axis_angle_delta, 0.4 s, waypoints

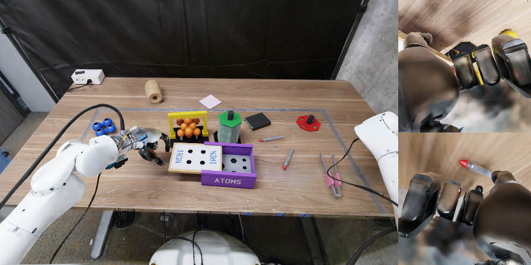R 587 -619 38, 50 -1 -87, 2 100 0, 25, tips -21 -142 240, -20 -178 240, -3 -138 146, 20 -138 142, 36 -148 131. L 451 146 67, -1 -34 -94, 100 -2 0, 37, tips -32 143 230, -32 189 230, -6 148 137, 11 154 131, 27 162 117. Camera 30 23 631, 68 1 -73, 1 -100 -1

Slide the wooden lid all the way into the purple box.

right position: 0.0 -0.5 -0.9; rotation: 0.13 0.01 -0.99 1.1; gripper: 2.8; thumb: 0.0 -0.1 0.0; index: 0.0 0.1 0.0; middle: 0.0 0.0 0.0
left position: 0.0 0.0 0.0; gripper: 4.1; thumb: 0.0 0.0 0.0; index: 0.0 0.0 0.0; middle: 0.0 0.0 0.0; ring: 0.0 0.0 0.0
